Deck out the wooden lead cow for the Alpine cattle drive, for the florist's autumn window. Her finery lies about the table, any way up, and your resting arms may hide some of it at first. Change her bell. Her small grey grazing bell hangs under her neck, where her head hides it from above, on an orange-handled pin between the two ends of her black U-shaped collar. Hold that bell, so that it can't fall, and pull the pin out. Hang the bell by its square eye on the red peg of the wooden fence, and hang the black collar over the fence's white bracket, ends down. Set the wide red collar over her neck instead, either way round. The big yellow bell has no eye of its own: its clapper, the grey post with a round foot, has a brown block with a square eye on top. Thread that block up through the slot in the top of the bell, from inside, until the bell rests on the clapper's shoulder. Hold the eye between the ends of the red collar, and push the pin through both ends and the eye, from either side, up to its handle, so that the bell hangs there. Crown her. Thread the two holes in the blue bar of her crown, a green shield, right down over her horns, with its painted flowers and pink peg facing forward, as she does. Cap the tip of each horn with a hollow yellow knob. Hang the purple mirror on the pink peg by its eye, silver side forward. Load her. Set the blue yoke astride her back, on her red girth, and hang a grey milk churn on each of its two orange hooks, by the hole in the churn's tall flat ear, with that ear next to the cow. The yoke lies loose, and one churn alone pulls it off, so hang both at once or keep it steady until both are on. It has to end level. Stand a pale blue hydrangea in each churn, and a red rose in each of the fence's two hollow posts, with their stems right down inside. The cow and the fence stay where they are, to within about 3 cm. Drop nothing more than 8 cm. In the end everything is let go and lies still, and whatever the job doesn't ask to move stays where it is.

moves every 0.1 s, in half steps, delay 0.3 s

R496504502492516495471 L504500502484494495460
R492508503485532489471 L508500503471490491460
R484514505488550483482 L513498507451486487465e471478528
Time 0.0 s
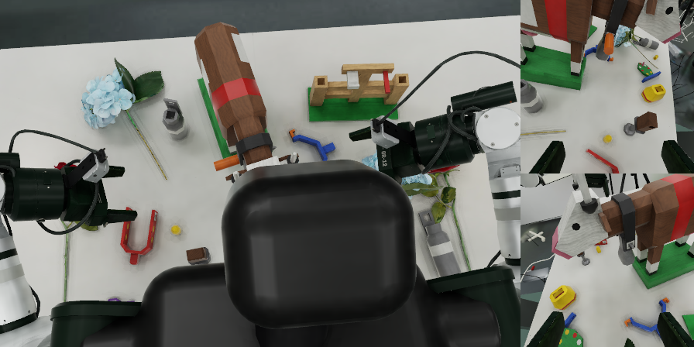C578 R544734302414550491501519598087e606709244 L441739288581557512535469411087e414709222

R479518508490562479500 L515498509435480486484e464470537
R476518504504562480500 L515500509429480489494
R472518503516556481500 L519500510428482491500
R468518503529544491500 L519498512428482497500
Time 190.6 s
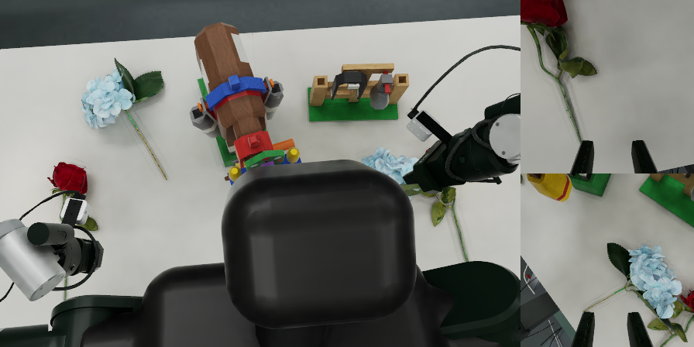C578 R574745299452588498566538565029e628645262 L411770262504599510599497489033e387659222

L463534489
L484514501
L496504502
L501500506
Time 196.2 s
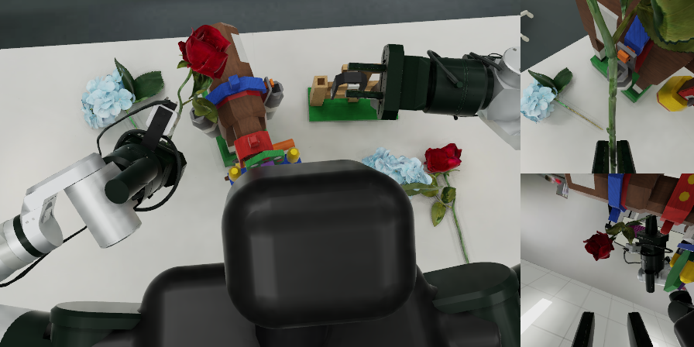C578 R534690327400500509491530405029e624670267 L461728309523581554588506453005e394682240

R468458515e487514515 L585418564543536494497e528522541
R485484507e490522503 L583420564543538494497e530518541
R496492504 L582418566545540494497
L580420566547540494497
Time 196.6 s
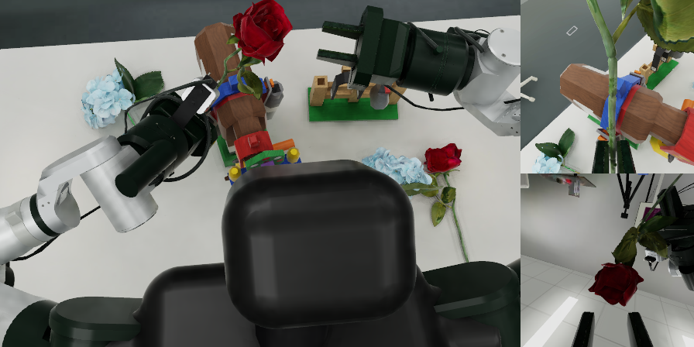C578 R523675334402495517482517403029e622670271 L479711322542562567574520435005e399685250

L583420564549542494497
Re495524493 L556444545535530495497
Re493530493 L532466527518518496497
L513488511508508499497
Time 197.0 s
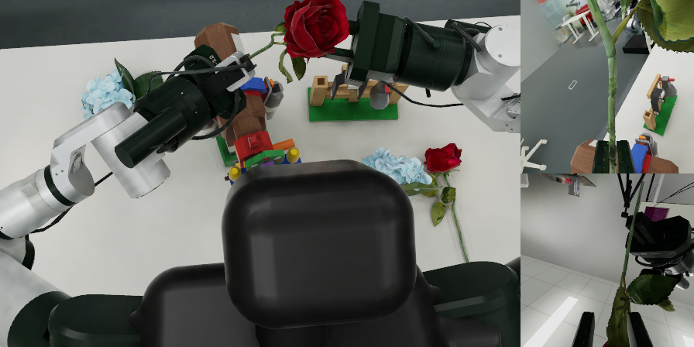C578 R522674334402495517482517403029e621673271 L497695335565536567553542426005e404686259

L502496504e506506503
Le504510498
hold
hold
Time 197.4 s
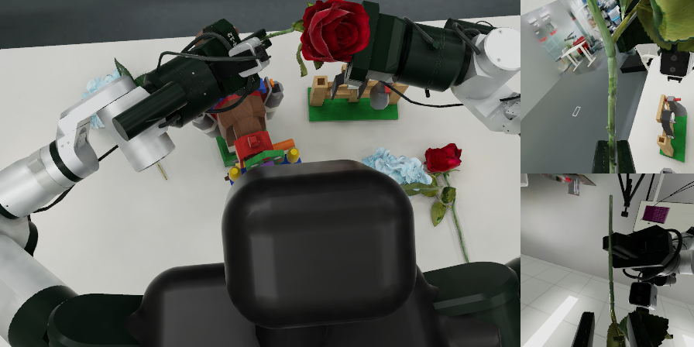C578 R522674334402494517482517403029e620676270 L503688340573526563545550427005e406683264

hold
hold
hold
hold
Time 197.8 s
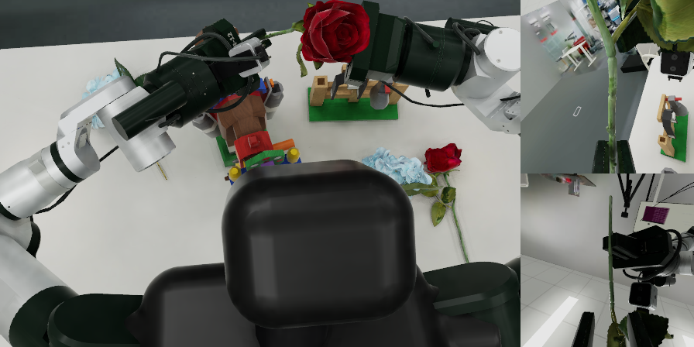C578 R522674334402495517482517403029e620676270 L503688340573526563546551427005e407684264

R486498501
R474496502500502496500
R458494502
R449494503e478510524
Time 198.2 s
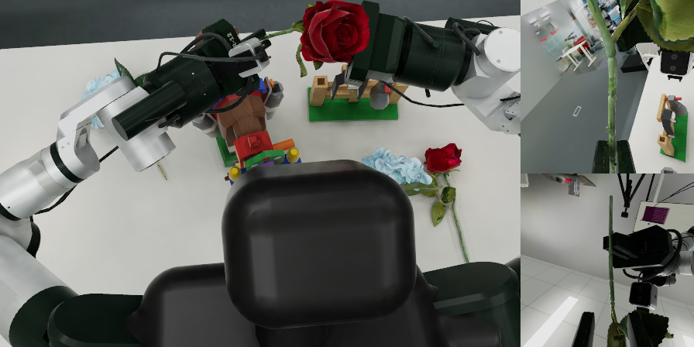C578 R521674334402495518482517403029e620676271 L503688340573526563546550427005e407684264

R451496504e476516524
R460496502
R476498502
R488498501
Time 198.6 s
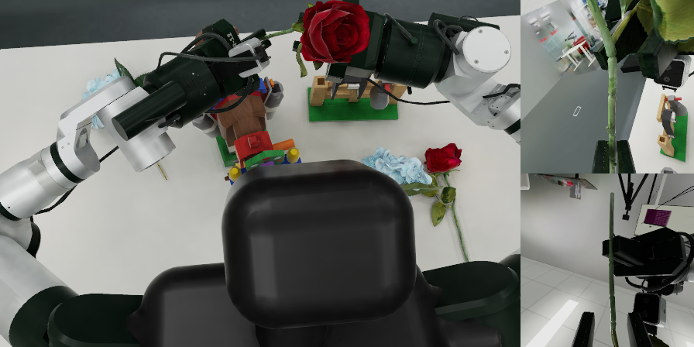C578 R512673336402497519481517403029e616677275 L503688340573526563546550427005e407684264

R496500502
hold
hold
hold
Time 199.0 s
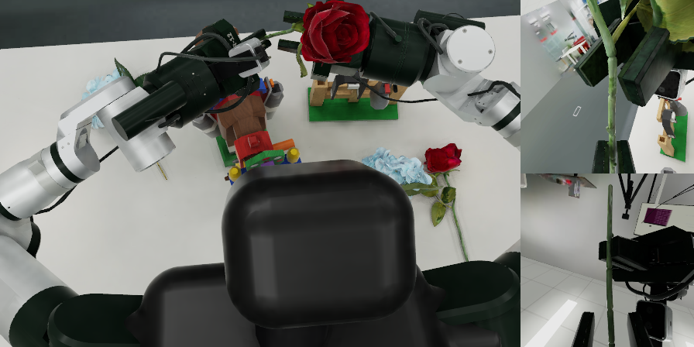C578 R509673336402496518481517403029e614678277 L503688340573526563546550427005e407684264

R500500502502502498471
R500498502502502498471
R500498498500500500485
hold
hold
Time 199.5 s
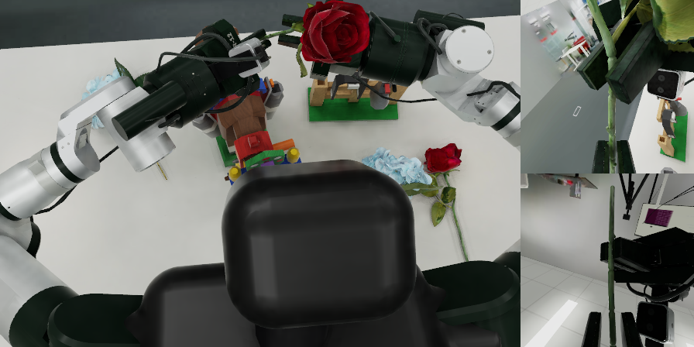C578 R509673336402497519481518404011e614678277 L503688340573526563546550427005e407684264

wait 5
L500500500500500500521
L500500500500500500521
L500500500500500500516
hold
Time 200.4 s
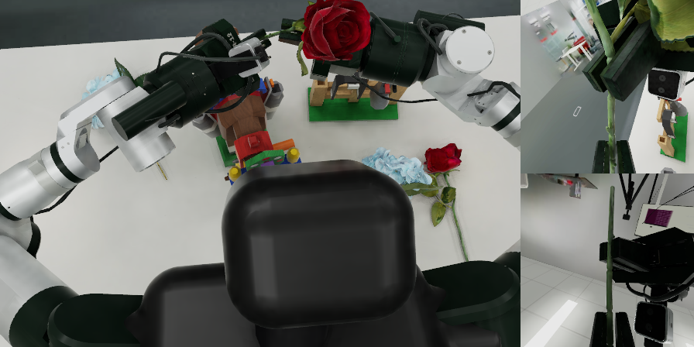C578 R509673336402497519481518403006e614678277 L503688340573526563546550427007e407684264

L494496495
L489494491
L478490482
L472488475
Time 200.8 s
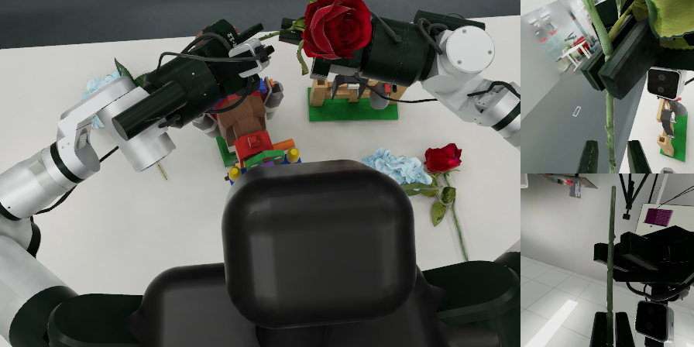C578 R509672336402497519481518403005e614678277 L503688340573526563545550427025e406684263

L459484466
L450482459
R522522506496504498496 L440526472500500504500
R543544512493508493496 L435572488499502506500
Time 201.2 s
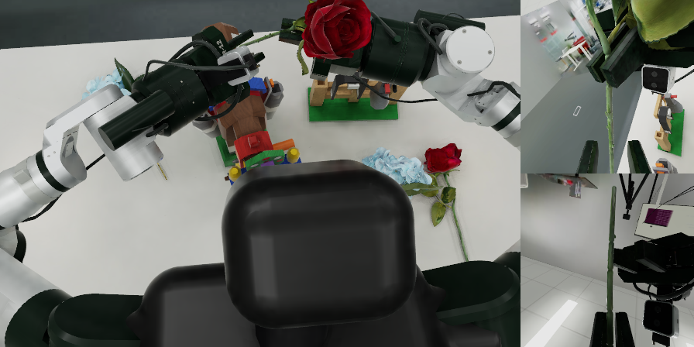C578 R509672336402497519481518403005e615678277 L498686336573526563545550426025e402681259

R572566525489514491496 L436596498497504512500
R589572532487518489496 L440594500497506516500
R600572543485520489496 L453570504497506514500
R602564548485520489496 L463550505499504512500
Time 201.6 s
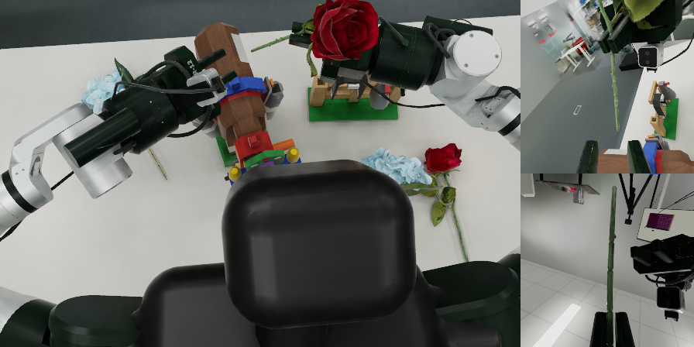C578 R515678338403500523478515404005e617678274 L487694331574528562542552426025e394673250

R606556554485522487496 L474536504501506510500
R605552556485522487496 L476536504499506510500
R607548556483522486496 L473536506499506514500
R608548554483522486496 L474538504501508516500
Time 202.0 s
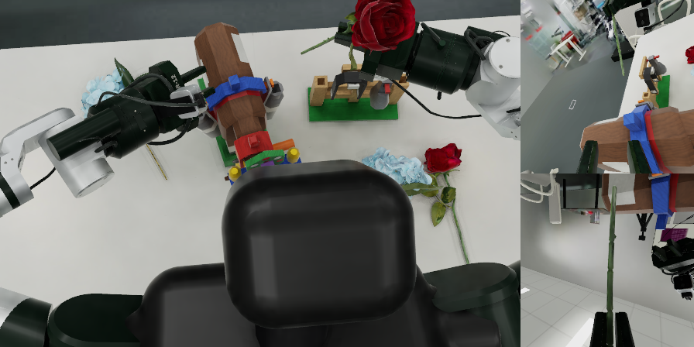C578 R535692346407511535466508406005e622676268 L479707330574535558534554423025e392661252

R606552550483524484496e504488498 L465548505502510520500
R604558544482526482496 L459560506500512522500
R598572523480526482496 L455570504499516528500
R590584506480528482496 L451576504499520534500
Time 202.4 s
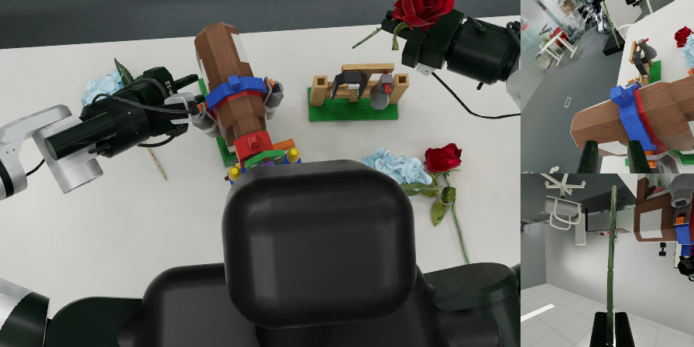C578 R556703357416525547452501413005e624672266 L473716330573543553524557421025e394653257

R566594486483522486496 L451574506499520536500
R545594474487516489496 L455568506501520536500
R520564482492508495496 L459564504501520536500
R503532492 L459562504499522536500
